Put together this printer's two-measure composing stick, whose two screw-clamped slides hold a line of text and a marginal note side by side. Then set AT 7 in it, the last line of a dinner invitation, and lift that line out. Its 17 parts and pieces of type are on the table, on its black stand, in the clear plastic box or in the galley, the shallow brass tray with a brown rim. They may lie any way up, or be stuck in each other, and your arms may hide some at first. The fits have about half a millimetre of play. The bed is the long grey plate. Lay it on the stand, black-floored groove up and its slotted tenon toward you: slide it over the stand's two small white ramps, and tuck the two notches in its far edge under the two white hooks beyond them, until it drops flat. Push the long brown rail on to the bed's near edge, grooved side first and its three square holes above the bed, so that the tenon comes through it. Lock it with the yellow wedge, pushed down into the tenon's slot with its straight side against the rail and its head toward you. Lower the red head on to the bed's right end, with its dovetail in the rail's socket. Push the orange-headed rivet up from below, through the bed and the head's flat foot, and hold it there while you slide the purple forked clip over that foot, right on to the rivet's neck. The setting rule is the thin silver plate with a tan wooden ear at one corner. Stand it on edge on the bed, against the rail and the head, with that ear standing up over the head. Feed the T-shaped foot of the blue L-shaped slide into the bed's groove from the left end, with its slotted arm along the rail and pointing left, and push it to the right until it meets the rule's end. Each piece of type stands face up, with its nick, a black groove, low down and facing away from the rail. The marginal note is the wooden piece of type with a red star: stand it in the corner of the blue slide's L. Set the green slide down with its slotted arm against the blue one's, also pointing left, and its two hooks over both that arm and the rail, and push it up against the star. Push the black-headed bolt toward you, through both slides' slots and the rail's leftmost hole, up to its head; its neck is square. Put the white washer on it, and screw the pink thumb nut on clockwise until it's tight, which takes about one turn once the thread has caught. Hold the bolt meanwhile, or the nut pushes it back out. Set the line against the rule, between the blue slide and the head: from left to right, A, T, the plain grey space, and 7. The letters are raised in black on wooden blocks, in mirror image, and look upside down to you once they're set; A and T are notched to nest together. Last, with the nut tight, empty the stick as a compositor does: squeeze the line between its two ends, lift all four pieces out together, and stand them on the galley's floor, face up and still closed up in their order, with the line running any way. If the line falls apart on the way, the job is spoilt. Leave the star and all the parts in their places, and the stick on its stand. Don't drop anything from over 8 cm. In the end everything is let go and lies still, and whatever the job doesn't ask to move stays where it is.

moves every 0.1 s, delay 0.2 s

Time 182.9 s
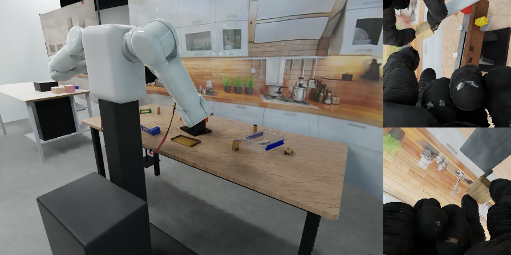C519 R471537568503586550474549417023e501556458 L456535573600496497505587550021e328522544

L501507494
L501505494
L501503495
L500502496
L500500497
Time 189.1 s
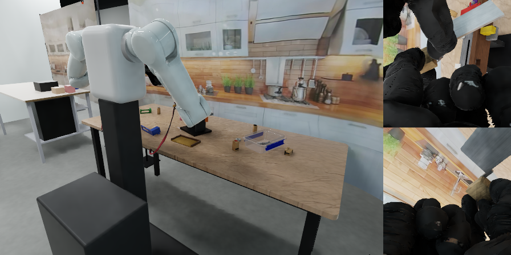C519 R471537568502586550474549417023e501556458 L471537570600499496502585552013e345532554

hold
L501500500
L502500500
L502500501
L502500501
L502501501500500500485
L501501501500500500485
Le499496503
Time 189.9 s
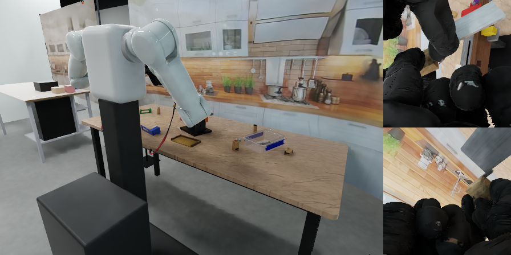C519 R471537568502586550474549417023e501556458 L472537570600499496503586552009e346533554

Le499496503
hold
hold
hold
hold
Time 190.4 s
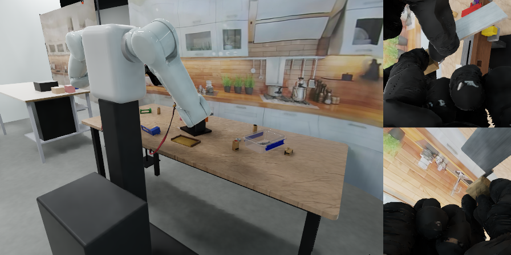C519 R471537568502586550474549417023e501555458 L472537570600499496503585552008e346532555

hold
R502500499500500500515
R504500499500500500515
R504499499500500500510
R502500499
R502498498
R504496496
R508492492
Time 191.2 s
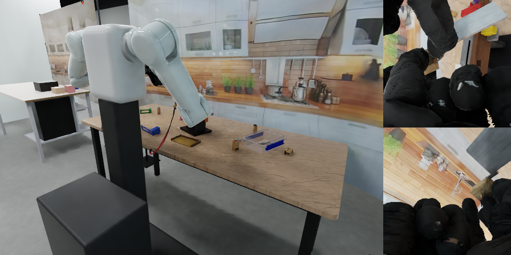C519 R472536567502586550474549417031e502555457 L472537570600499496503586552008e346532555

R511488489
R516482484
R520477481
R514484488
R506493497
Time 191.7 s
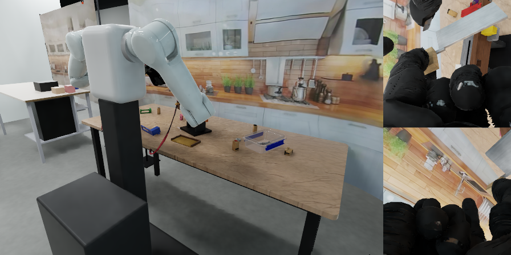C519 R479529560502587550474549417031e505554453 L472537570600499496503586552008e346532555

R500500500
hold
R512497491506500502500 L507503496505505502496
R524494482512499504500 L514507492510509504496
R524499482508500504500 L512507493508508504496
R524502481509500505500 L512506493508509504496e509492512
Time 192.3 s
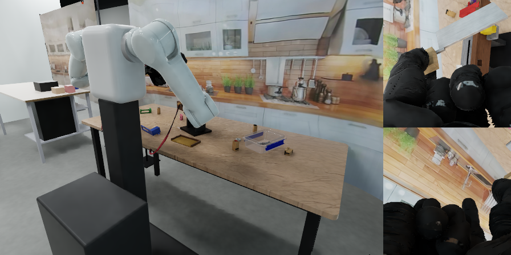C519 R483526557498581559474556422031e508552445 L474539569599503490504581558008e348532556

R526499479514499507500 L514507493511511505496e511488516
R522506482508501504500 L509506496508507505496
R519514483509500504500 L509505496509508505496
R519517482515498507500 L513506493512512505496
R523533481514500508505 L514507493513513506496e513483517
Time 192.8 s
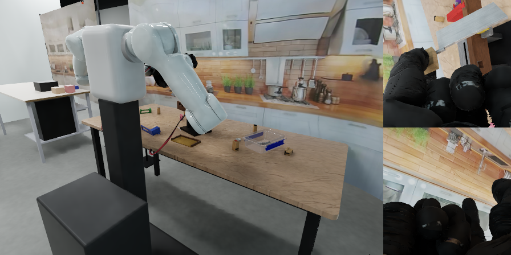C519 R493524549489565575470570436031e509548419 L480541565596514475508571570008e353529562

R518537483514500508505 L513507493513513507496e514479520
R514539486514499508509 L512505496515512507496
R512537488515499509507 L513505496514512506496
R510536490515499509509 L513506493513513506496e517479516
R508535491516499509507 L513506494514513506496e518474517
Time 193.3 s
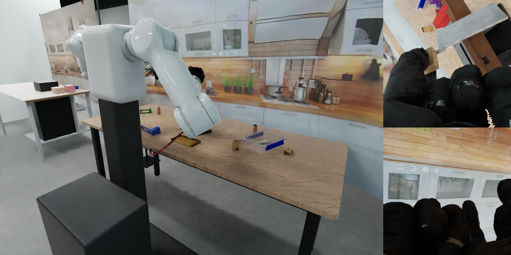C519 R501537541480535591461582459040e501546405 L487545562585533459519554582008e360522569

R507535492514499507509 L513504496515513506496
R508534493512500505507 L513504495514513506496
R508531492501501496509 L512505494514513507496
R508531492491503488507 L512505494514513507496e524472512
R508529490489504484513 L513505495514513506496e525469510
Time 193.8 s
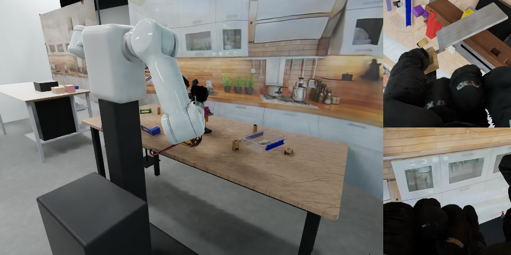C519 R504553536476514596456586476055e493552408 L493549558569553451535535587008e370512575

R508531490488504484511 L513504496515513506496
R507532491488503485505 L513505495515512506496
R505533491488503484500 L514505493514513506496
R498534496488504484500 L514506493514513507496e530470502
R491534501488503485500 L514505494515513506496e531468499
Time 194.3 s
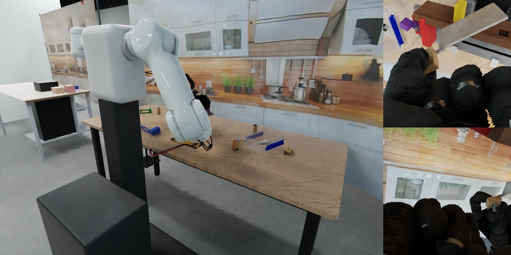C519 R508568532491538592481590461068e496549405 L499552554550572453552519583008e382499578

R480525510489503486500 L514505494515513506496
R475516517490503486500e494507506 L513506494514512506496
R479504513495501492500 L509503496509508504496
R480502514496502494500 L509505496508508504496
R477505518494502491500 L511507496510509504496
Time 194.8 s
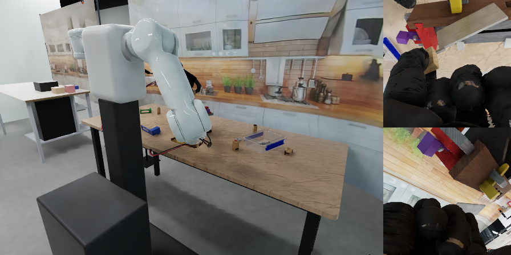C519 R500579536508555583500583445068e496550406 L505555551533586462567507573008e396487577

R478502515496501494500 L509506495509507504496
R490499507 L511508494510509504496
R496499502 L513510494511511505496
R498499501 L510508495508507504496e522486489
L506507498505503502496e514492493
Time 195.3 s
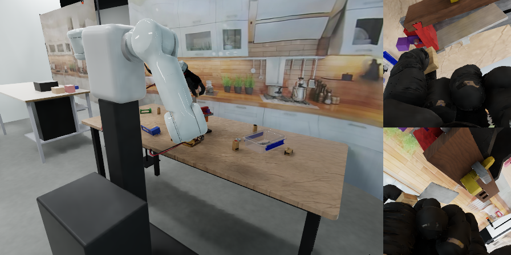C519 R494581542515559579507579439068e494552409 L510559548520594473579501562008e406482574

L503509500504502501496
L502510499502502501496
L502509499501502501496
L502508499
L502508500502501500496
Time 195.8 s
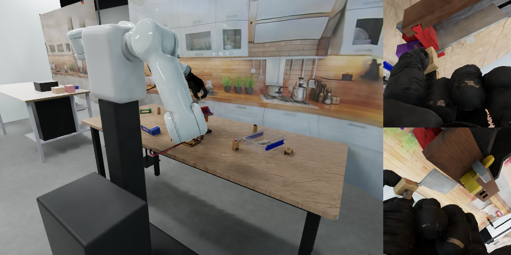C519 R493581542515559579507579439068e494552409 L512563547516596478582500558008e412480571

L501509499
L501507500501501501496
L501504500
hold
hold
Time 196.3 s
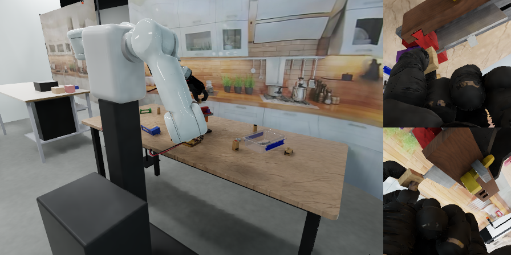C519 R493581542515559579507579439068e494552409 L512566547515597479583499556008e414481571

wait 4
L500502500
L500505499500499501497
L501506498499499502497
L501506497499499502497
L501505498499499502497
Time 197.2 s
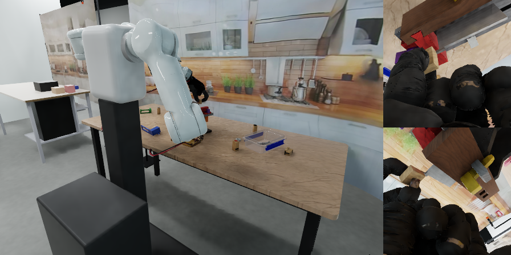C519 R493581542515559579507579439068e494552409 L512568547514597479582500557008e415481570

L501506498
L501506498499499502497
L501506497
L501505498498499502497
L501506498
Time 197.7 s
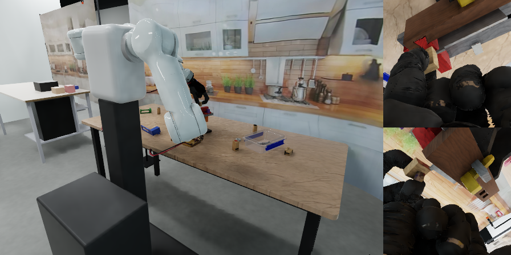C519 R493581542515559579507579439068e494552409 L513571546511597478581504558008e417483569

L501503499
hold
hold
hold
L501499499
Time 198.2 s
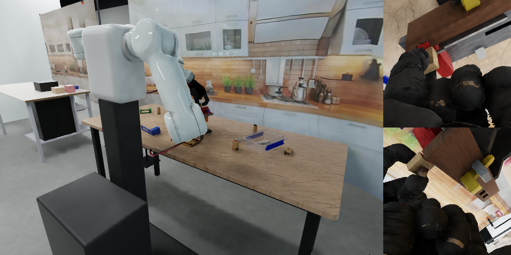C519 R493581542515559579507579439068e494552409 L513572546510597477581506559008e418484569

L501499499499501501497
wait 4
L500501499
L499502498
L499502498
L499503497
L499503497
L499503497
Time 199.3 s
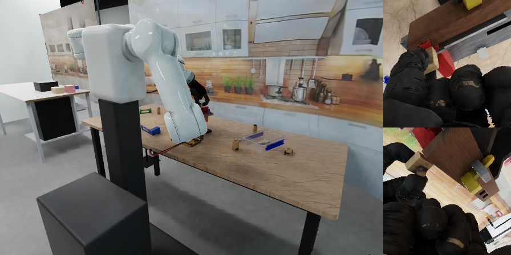C519 R493581542515559579507579439068e494552409 L513572545509597476581507558008e418484569

L499502498
L499502498
L499502498
L499502498
L499501499
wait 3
L499501499498500500497
L499502498497500500497
L499501499
hold
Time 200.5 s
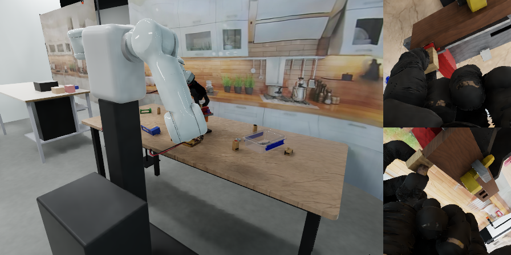C519 R493581542515559579507579439068e494552409 L513573544510596474581507558008e418484569

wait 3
L499501500
L499501501
L499501501
hold
hold
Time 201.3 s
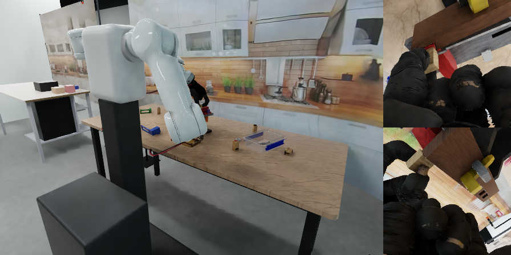C519 R493581542515559579507579439068e494552409 L513573544510596473581508558008e417484569

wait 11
L499500501
L499498501
L499497501
L500497501
L501497501
L501497501
L501497501
L501497501
L501498501
L501498501
L501498500
hold
hold
hold
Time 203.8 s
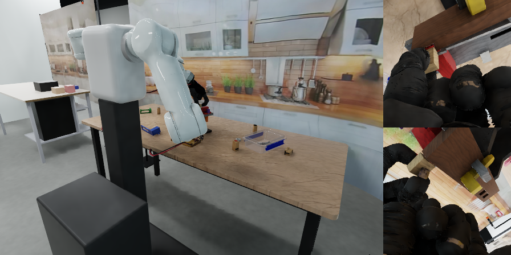C519 R493581542515559579507579439068e494552409 L512572544509596473581509558007e417484569

L502500500499498501497
L502500500498497501497
L502500500498497501497
L502501501498497502497
hold
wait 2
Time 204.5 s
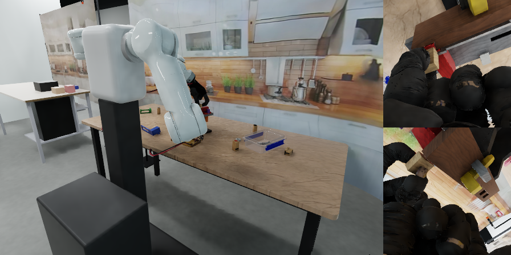C519 R493581542515559579507579439068e494552409 L513572544508595471578512561007e418484569

hold
hold
hold
hold
L499501499
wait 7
L499501501500500500518
L497502502500500500518
L498501502500500500510
L499501502
L500497502
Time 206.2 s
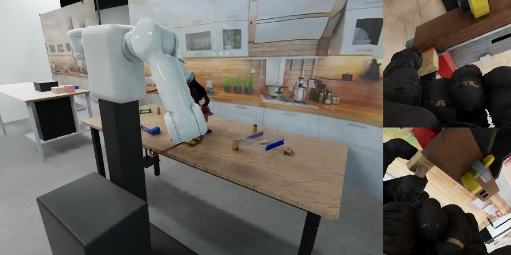C519 R493581542515559579507579439068e494552409 L512573544508595471578512561018e418484569

L500493503
L500484505
L500478507
L500468509
L499462511
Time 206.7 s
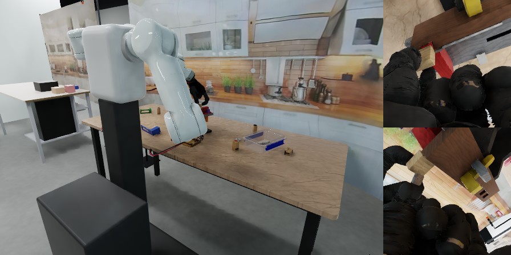C519 R493581542515559579507579439068e494552409 L512568546508595470578513561019e416482570

L501473508
L501490504
L500499500
hold
hold
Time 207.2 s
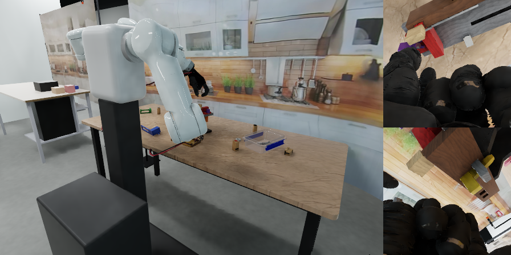C519 R493581542515559579507579439068e494552409 L512559548508595471578512561019e411475570

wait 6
L486503505503504499500
L472507510505509498500
L474507510504507499500
L474506510505509499500
L470507510507513498500
L475507510505508499500
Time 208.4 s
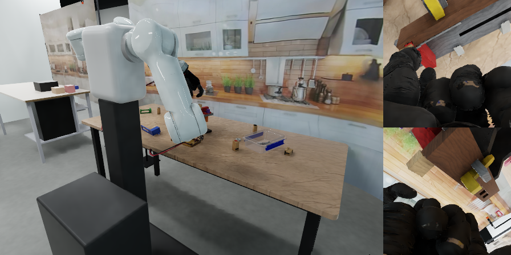C519 R493581542515559579507579439068e494552409 L501561552507597478587504548019e402473573

L475506509506510499500
L471506510508515498500
L466509512508515498500e466499505
L467508512509514498500e465501504
L468508511508514498506
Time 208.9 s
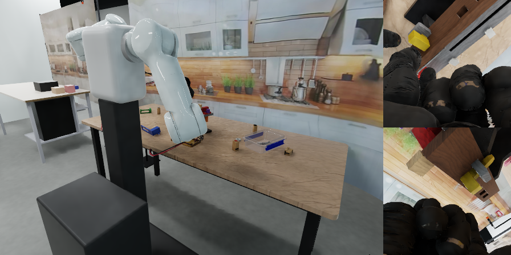C519 R493581542515559579507579439068e494552409 L488564557507599489596496528019e390471575

L469507510508515498506
L469507511508514498506
L470507510508514498500
L470508510508515498505
L471508510508515497500
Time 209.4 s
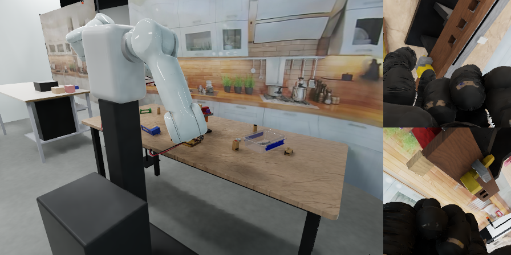C519 R493581542515559579507579439068e494552409 L473567562511599503599489498026e376470575

L471510509508514497510
L471512507508514498509
L471515504508515498500e479508497
L473518503508515498500e482510498
L475522499508514498500
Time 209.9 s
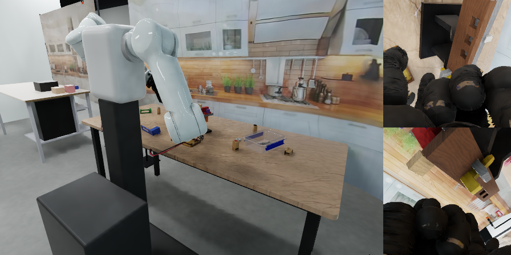C519 R493581542515559579507579439068e494552409 L459573565519597516593487466037e366470573

L476524496508514498500
L478528492507514498500
L480531490508515498500
L481531487507514499500
L484528487505511499500
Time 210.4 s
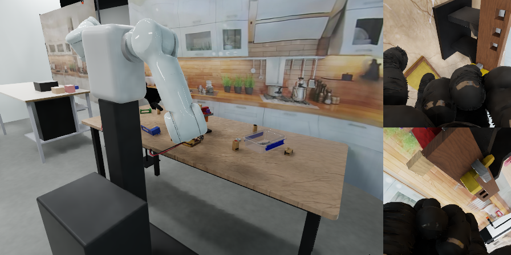C519 R493581542515559579507579439068e494552409 L448585563530592525579491440037e364475574

L488523489504509499500
L492515493502505500500
L493512494502504500500
L494511495502504500500
L493512494501504500500
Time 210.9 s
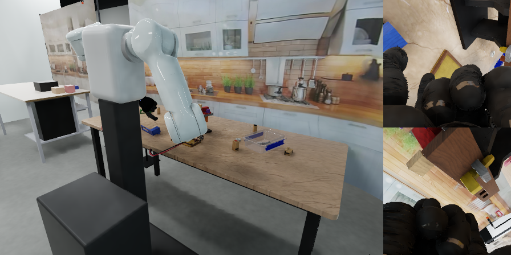C519 R493581542515559579507579439068e494552409 L443595559535590527569495428037e368480576

L495509495501503500500e499508501
L496508496501502500500e498507501
L497506497501502499500
L497507497501502499500
L496507496501502500500
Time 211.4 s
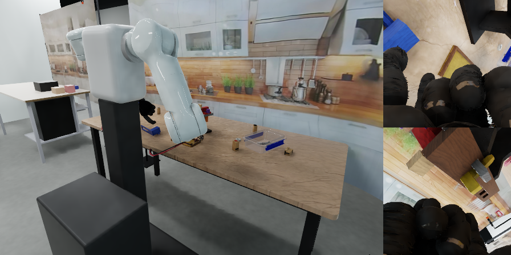C519 R493581542515559579507579439068e494552409 L441599557537589527565496425037e369483577

L497505496
L499502498
hold
hold
hold
